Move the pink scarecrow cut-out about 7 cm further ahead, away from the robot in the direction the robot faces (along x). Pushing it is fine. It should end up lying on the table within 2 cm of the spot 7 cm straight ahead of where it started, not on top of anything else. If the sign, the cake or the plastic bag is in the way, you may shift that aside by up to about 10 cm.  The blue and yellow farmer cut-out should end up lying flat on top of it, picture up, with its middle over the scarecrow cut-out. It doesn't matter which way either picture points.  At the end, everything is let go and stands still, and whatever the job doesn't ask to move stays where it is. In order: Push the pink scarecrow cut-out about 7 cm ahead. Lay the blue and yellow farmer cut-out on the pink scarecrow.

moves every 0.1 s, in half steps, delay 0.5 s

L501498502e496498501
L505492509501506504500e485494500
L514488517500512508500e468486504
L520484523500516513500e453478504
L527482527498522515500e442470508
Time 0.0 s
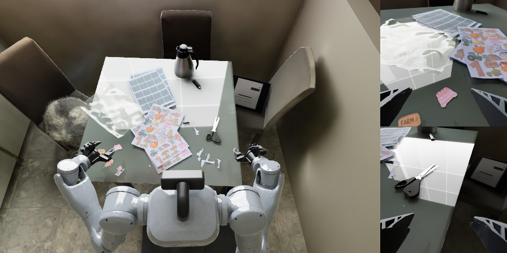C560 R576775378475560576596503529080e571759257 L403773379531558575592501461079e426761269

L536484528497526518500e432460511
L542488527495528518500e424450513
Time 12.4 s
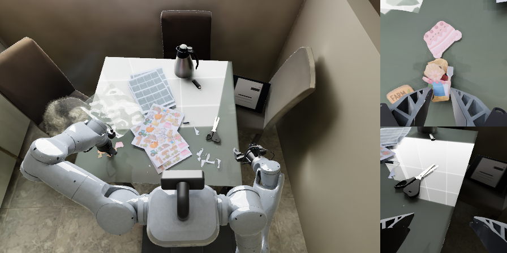C560 R576775378475560576596503529079e571759257 L401794375500600499583500445022e395672320

L502498508
L504498505
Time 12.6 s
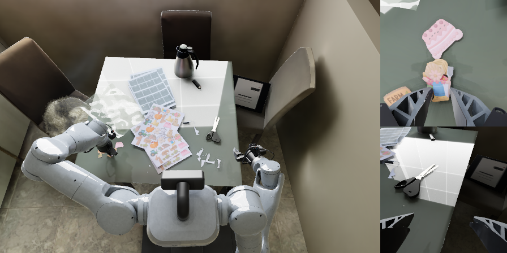C560 R576775378475560576596503529079e571759257 L402795375500600500583500445022e395672321

L501498504
hold
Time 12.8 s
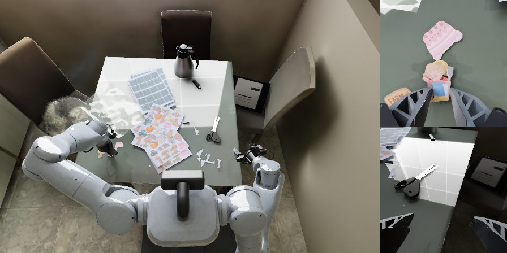C560 R576775378475560576596503529079e571759257 L402795375500600500583500445022e396672322

hold
hold
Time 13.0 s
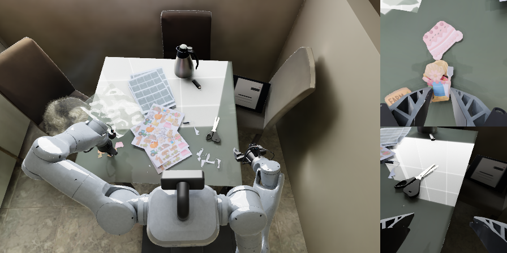C560 R576775378475560576596503529079e571759257 L402795376500600500583500445022e396672322

hold
L503500501500500500514
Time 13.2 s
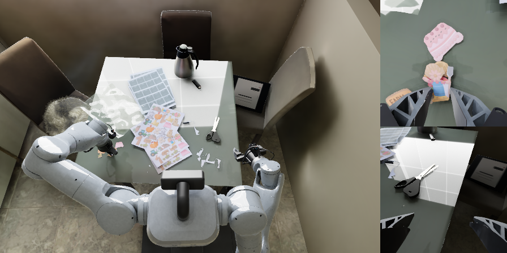C560 R576775378475560576596503529079e571759257 L402795376500600500583500445022e396672322

L500500500500500500512
L499502498500500500508
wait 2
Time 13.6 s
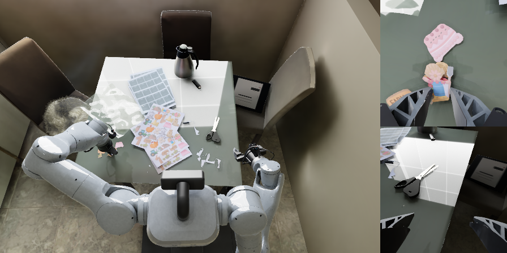C560 R576775378475560576596503529079e571759257 L402795376500600500583500445022e396671322

hold
L499484498
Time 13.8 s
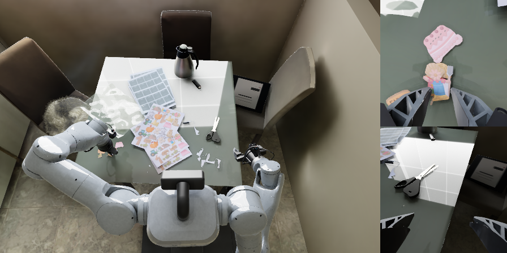C560 R576775378475560576596503529079e571759257 L402794376500600500583500444033e396671322

L499468498
L500438492
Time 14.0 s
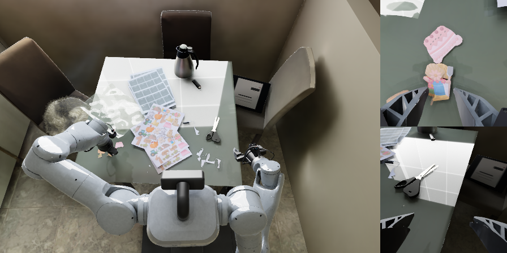C560 R576775378475560576596503529079e571759257 L402794376500600500583500444033e396671322

L498416480
L497426484500500500540e512446465
L497448490500500500540e519454481
L496476495500500500532
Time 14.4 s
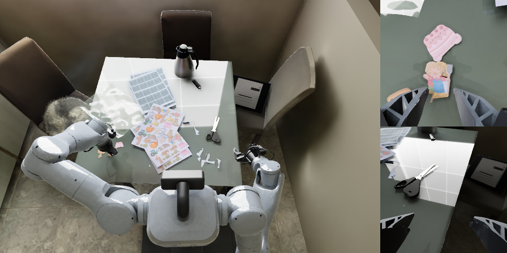C560 R576775378475560576596503529079e571759257 L402793376500600500583500444033e396670321

L499492498500500500513
hold
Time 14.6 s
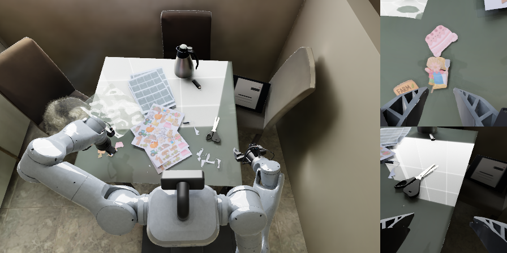C560 R576775378475560576596503529079e571759257 L402783374500600500583500444033e396665316

hold
hold
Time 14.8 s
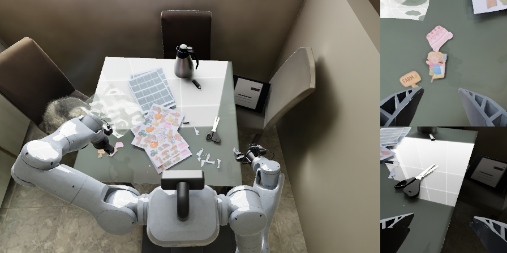C560 R576775378475560576596503529079e571759257 L402779373500600500583500444056e397662314

hold
hold
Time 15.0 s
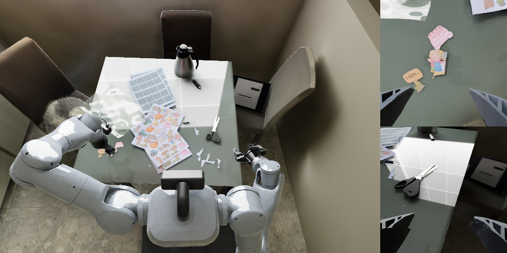C560 R576775378475560576596503529079e571759257 L401777373500600500583500444076e398660313

hold
hold
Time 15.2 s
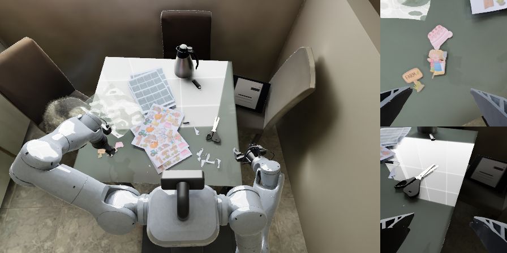C560 R576775378475560576596503529079e571759257 L401777373500600500583500444078e398660313

hold
hold
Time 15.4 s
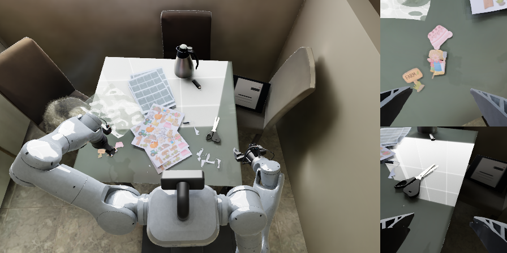C560 R576775378475560576596503529079e571759257 L401777373500600500583500444078e398660313

hold
hold
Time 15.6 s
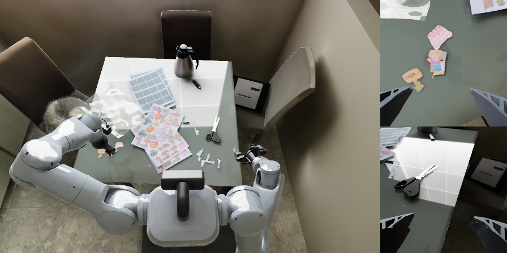C560 R576775378475560576596503529079e571759257 L402777373500600500583500444078e398660313

hold
hold
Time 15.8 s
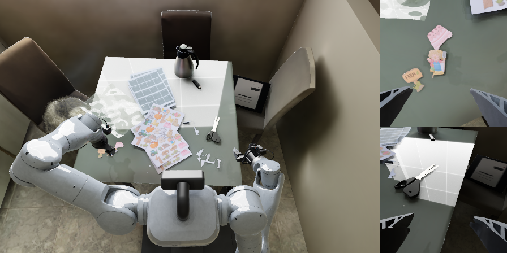C560 R576775378475560576596503529079e571759257 L402777373500600500583500444078e398659313

hold
hold
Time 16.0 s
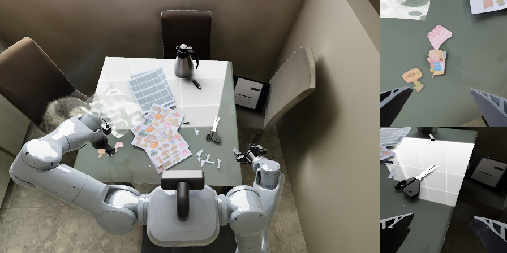C560 R576775378475560576596503529079e571759257 L402777373500600500583500444078e398659313

done
